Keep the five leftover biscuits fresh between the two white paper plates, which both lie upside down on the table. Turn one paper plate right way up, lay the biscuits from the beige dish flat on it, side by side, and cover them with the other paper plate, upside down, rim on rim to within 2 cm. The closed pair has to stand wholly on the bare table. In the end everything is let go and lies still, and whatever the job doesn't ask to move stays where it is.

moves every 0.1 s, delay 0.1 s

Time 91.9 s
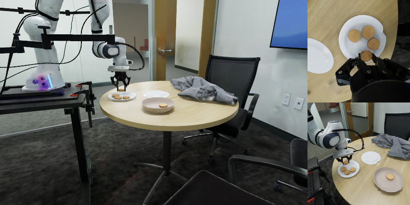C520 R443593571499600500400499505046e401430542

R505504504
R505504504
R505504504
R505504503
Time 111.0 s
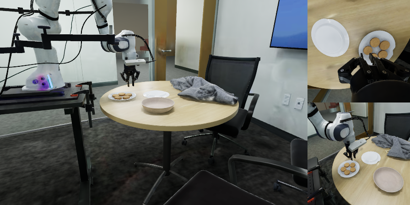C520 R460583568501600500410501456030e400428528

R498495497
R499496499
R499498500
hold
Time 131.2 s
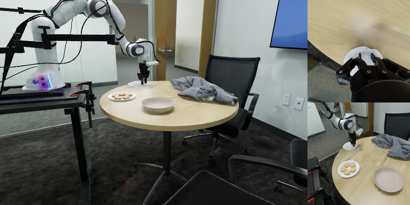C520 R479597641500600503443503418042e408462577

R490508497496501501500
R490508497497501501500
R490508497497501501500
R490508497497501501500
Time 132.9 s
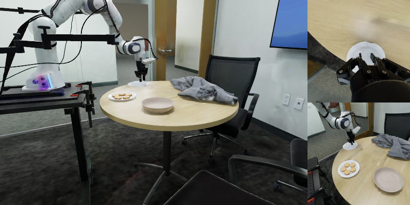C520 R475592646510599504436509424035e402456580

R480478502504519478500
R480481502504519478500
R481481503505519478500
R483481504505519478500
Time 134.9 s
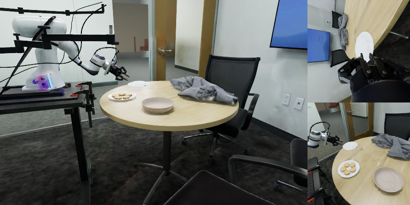C520 R444591659585544470454589499030e317501606

R501496515504509488500
R503495514504507491500
R504494513503507491500e527499509
R503494512503508491500e529497510
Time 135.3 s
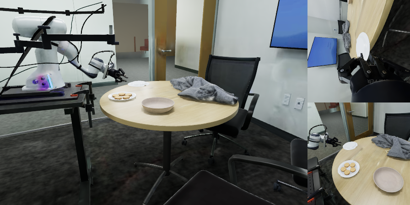C520 R441593661587534464465594505030e319507606

R500496512503508491500
R498498512504509493500
R498497512504507494500e529496508
R500497510503504496500e524494507
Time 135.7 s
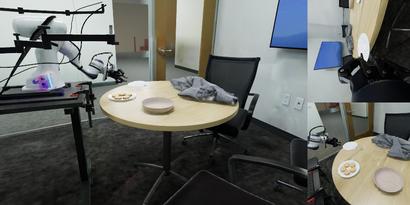C520 R441593662587527459474596508030e325509607

R502496508502503498500
R503493507502503500500
R502490506502503501500
R501490506502503501500
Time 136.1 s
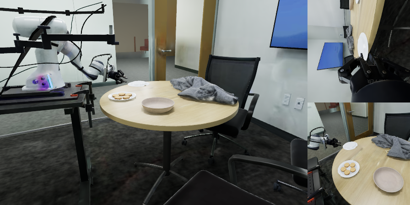C520 R441594663588524458478597509030e328509608

R500492504502502501500
R499495502
hold
R499501499
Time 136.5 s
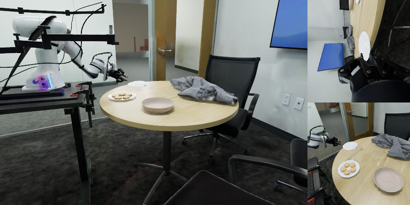C520 R441592665587526457477597512030e330507609

R499502498
R500502498
R501501498
hold
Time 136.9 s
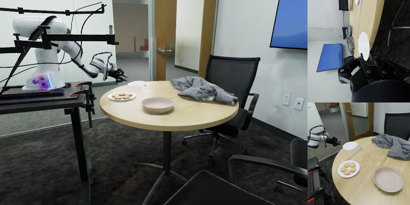C520 R440592664586526457476596512030e330507609

R502500499
hold
hold
hold
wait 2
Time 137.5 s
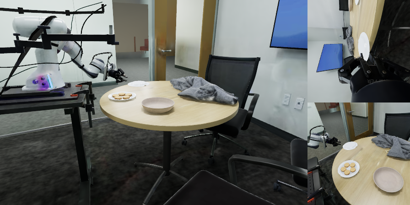C520 R441593664586526457477597512030e330507609

R500499501
R500498502
R500498502
R500498502
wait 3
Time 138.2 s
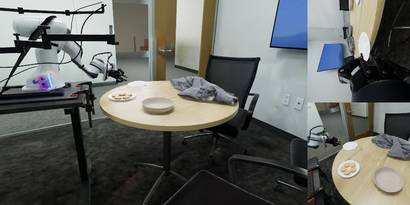C520 R441592664587525457477597511030e330507609

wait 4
R502511497500499501500
R504521494500497501500
R509524491
R513524488e516500503
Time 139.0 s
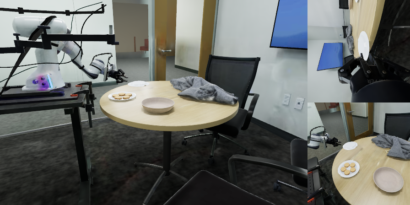C520 R442594664588526459477597511030e330508608

R516519487e521495505
R519515489
R518511492501501503500
R515507495502502504500
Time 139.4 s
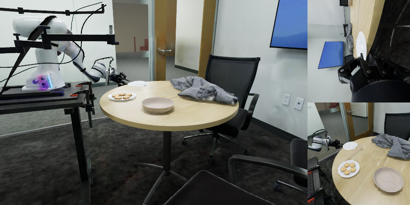C520 R447600660589522461479597509030e333510608

R508505498502502504500e519485506
R502504499501502503500e516485505
R498503501501502504500
R496501502502502504500
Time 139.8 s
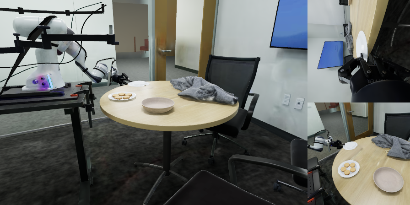C520 R451601658590522462479597508030e336510609

R495500503502503504500
R495501502502503503500e515482505
R497500501501503503470e515485505
R498500499501503502470
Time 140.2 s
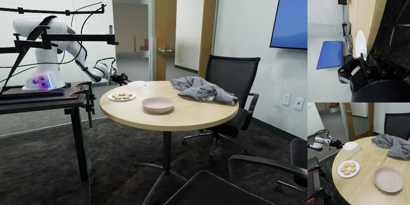C520 R450601659589524462478597509029e337507610

R499499499500503502472
R499499499500503501483
R498504499500502502491
R498506498500501502492
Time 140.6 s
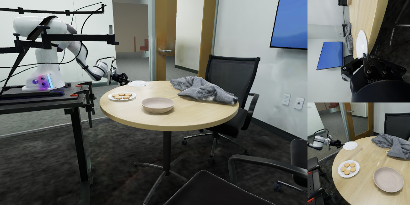C520 R450599660589524461478597510008e339505610

R498507498500501502493
R498506498
R498506498
R498506498
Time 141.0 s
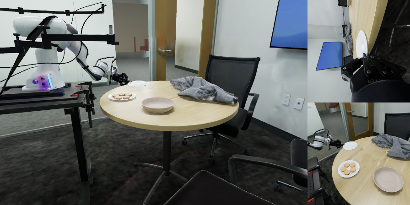C520 R450600660588525460478597510008e340505611

R498505498
R500494497
R503483497
R502460490501507501492
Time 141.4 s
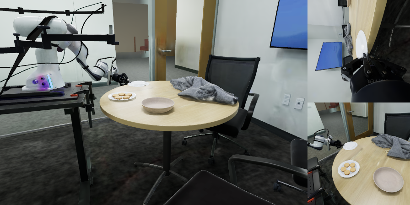C520 R450600659588525460477597510008e340504611

R500439483500513501492
R498429472500520501493e502447505
R496427463499525501494e506448503
R494439454499527502500
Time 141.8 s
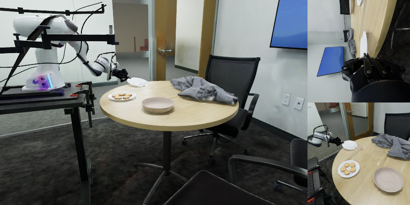C520 R450588656583525450479597514004e341496612

R492450448499528502500
R492461446498524501500
R491467446497521500500
R491473452497516499498
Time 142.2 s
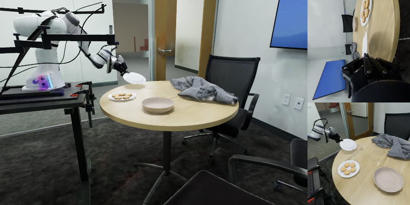C520 R448575642565528429482596521002e345486612

R490478452497512499498
R489481451498509498498
R487482447498508497498
R488482456499505497498
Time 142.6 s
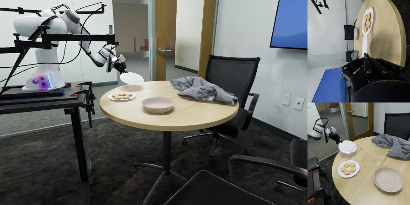C520 R446573630555527421483596521002e345481612

R488483456499504497498
R488484454500504497498
R488484449500505496498
R492484457501504496498
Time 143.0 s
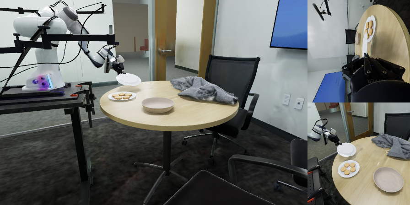C520 R442573618551525417484597520002e343476611

R493484455501504496498
R493483453501505496498
R492483448501505496498
R494482457501504496498
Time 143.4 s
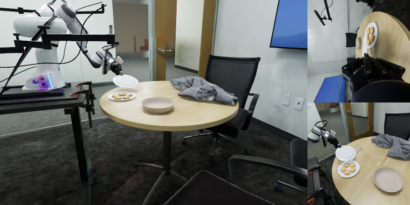C520 R439573606546525415485597520002e341472610

R496483455501504495498
R498484453501505495498
R500485450501505495498
R502485456501505495498
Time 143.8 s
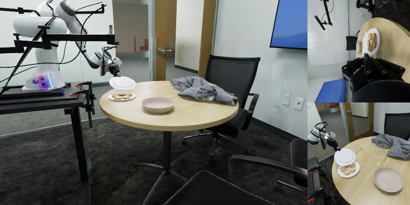C520 R437574594542524413486597520002e340469609

R506486461501504495498
R509488467501504495498
R511489471501503495498
R512489474501503495498
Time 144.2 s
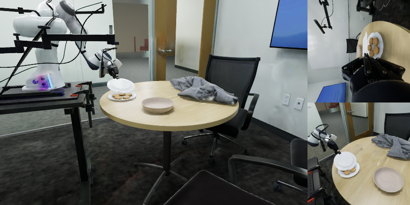C520 R436575584539523411487597519002e340468609

R513489477501503495498
R513488480501503495498
R514488482501502495498
R514488483501502495498
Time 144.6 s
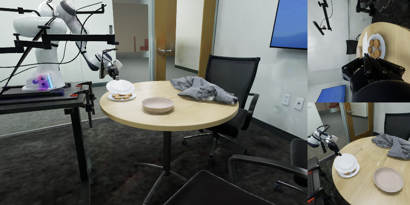C520 R436576580537523410487597520002e341468609

R514489483500502495498
R514489483500502495498
R514488486500502495498
R513488489500501495498
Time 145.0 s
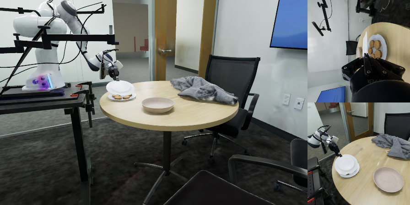C520 R437577577535524410487597520002e342468609

R512487491500501495498
R512487492500500494498
R512487492500500494498
R512487492500500495498
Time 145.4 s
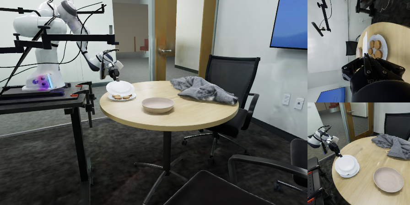C520 R438577576535524409487597521002e343468609

R510487494500500495498
R507490496500499496498
R502493499
R499497501
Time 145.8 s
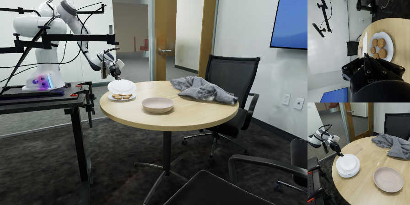C520 R441574574535523409491597521002e342468609

R498499501
hold
hold
R502501499
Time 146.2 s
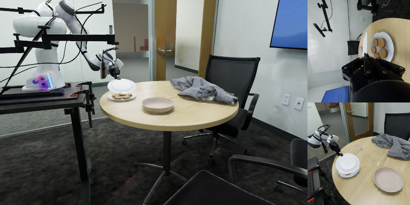C520 R440573574537522410492598521002e340468609

hold
hold
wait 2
R498515505
R496529510500501502498
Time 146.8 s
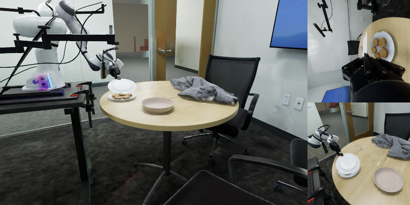C520 R440573574537522410493598521002e340469609

R496533512
R498530511
R500523507
R500514504498501499518
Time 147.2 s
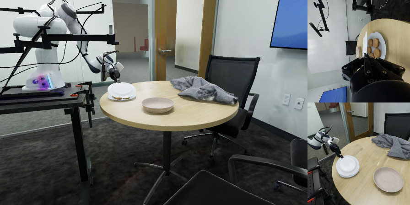C520 R439581576536524410491597522002e341473610

R500508503499501499518
R499504503499501500516
R498503503499501500506
R497502503
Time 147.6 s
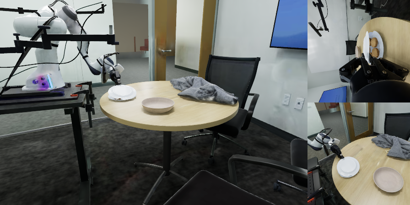C520 R440583576537523410491597521020e342476611

R497502503
R497501502
R498501502
hold
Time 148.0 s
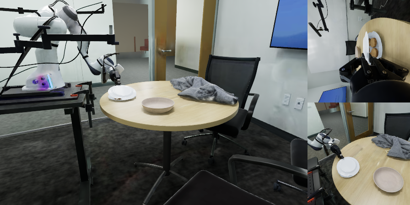C520 R439584577536523410491597521020e343476611

hold
hold
R500502500504500501510
R500505501507500502510
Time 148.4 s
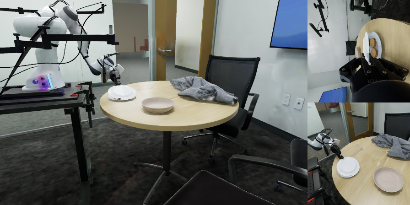C520 R439584577535523409491597521020e343476611

R500510500514500505516
R499514499520500507508
R497516497525500510509
R495515496527501511500
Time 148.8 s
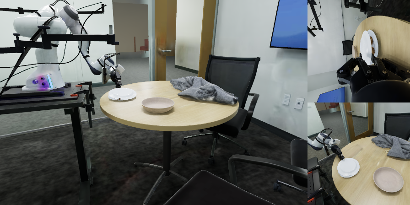C520 R441588578536532412488595530038e345474610

R493513495529501513500
R492511496529501514500
R490506499527500513500
R488501502524500512500
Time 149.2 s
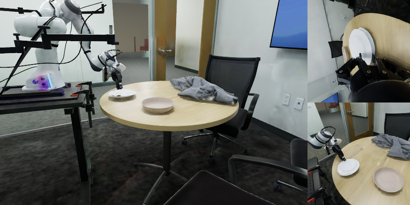C520 R442594578532555423481583552040e351463608

R485498508517499509500
R483496514511499507500
R481495520507498506500
R479494524505498505500
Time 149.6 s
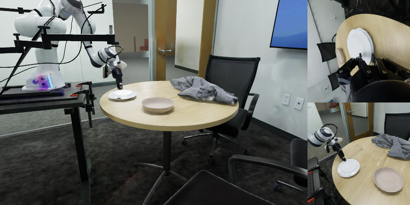C520 R441593579527567431478574563040e355454604

R480472524507498505520
R482448523508498506520
R485427516511498507518
R484414508512498508508
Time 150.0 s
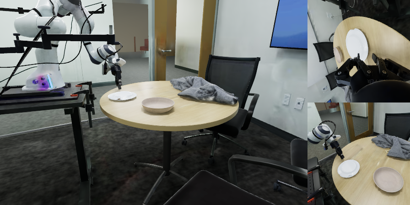C520 R439588587527571435477570567056e354448600

R482435499510498508500e489432444
R479460493507498508500
R479484492504497507500
R483496492501496504500
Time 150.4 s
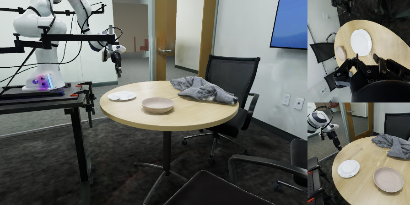C520 R439569590523578442475563574060e351432588

R488500493499496503500
R491499495499496502500
R494498497500496502500
R497498498
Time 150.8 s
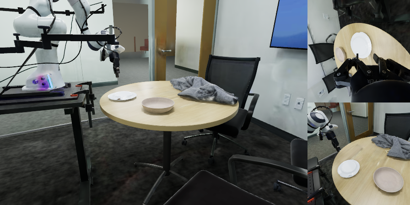C520 R435569588522578442473563573060e351430586

hold
hold
hold
hold
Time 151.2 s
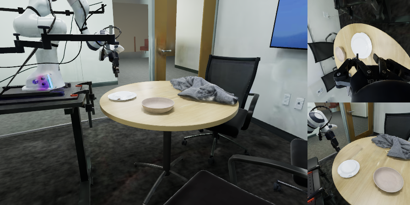C520 R435569587523578442470562573060e350429586

hold
hold
hold
hold
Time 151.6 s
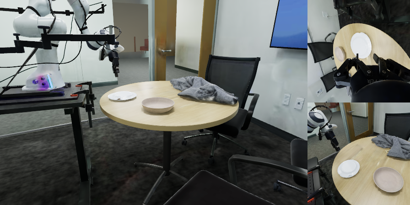C520 R435568588523579443470561573060e350429585

hold
hold
hold
hold
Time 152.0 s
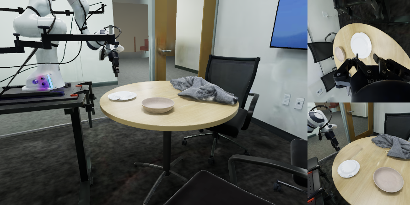C520 R435568588523579443470561573060e350429585

hold
hold
hold
hold
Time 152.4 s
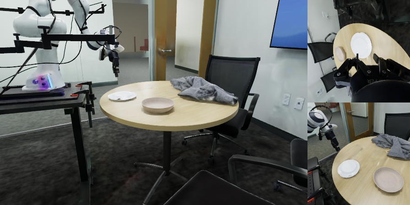C520 R435568587522579443470561573060e350429585

hold
hold
hold
hold
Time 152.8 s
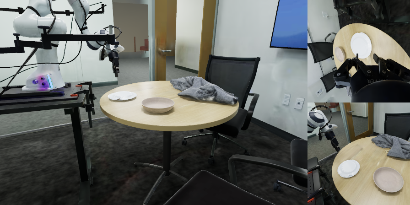C520 R435568587522579443470561573060e350429585

done
